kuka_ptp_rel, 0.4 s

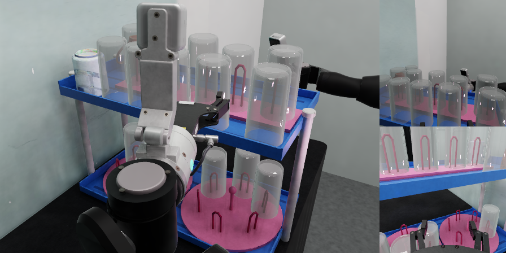R joints 14 49 -13 -86 51 3 61, 475 -196 258, 42 91 1, 91 -42 0, 71. L joints 2 62 -20 -111 -69 27 -56, 397 181 421, 34 -94 0, -94 -34 0, 71. Camera 165 589 631, 44 -75 -49, -86 -50 0

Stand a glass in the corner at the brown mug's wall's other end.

R: PTP_REL {A1 -4.99, A2 1.00, A3 -3.53, A4 1.20, A5 0.65, A6 -8.43, A7 2.55}
R: GRIP(71.6)
L: GRIP(71.5)
